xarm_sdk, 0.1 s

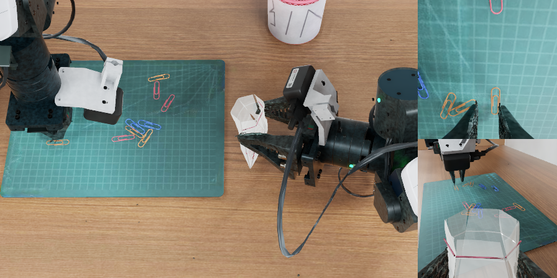R 369 -16 70, 32 93 -19, 94 -33 -2, 48. L 384 242 35, 0 0 -100, -100 -6 0, 18. Camera -22 7 715, 50 5 -87, 4 -100 -3
right.set_servo_cartesian([368.7, -16.5, 70.3, -172.7, -79.2, 63.5])
right.set_gripper_position(438)
left.set_servo_cartesian([384.5, 242.2, 34.9, -179.9, -0.1, -86.8])
left.set_gripper_position(160)

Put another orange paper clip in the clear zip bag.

right.set_servo_cartesian([368.9, -16.6, 70.2, -172.8, -79.2, 63.5])
right.set_gripper_position(391)
left.set_servo_cartesian([380.8, 246.1, 23.9, -181.6, 1.2, -86.8])
left.set_gripper_position(165)
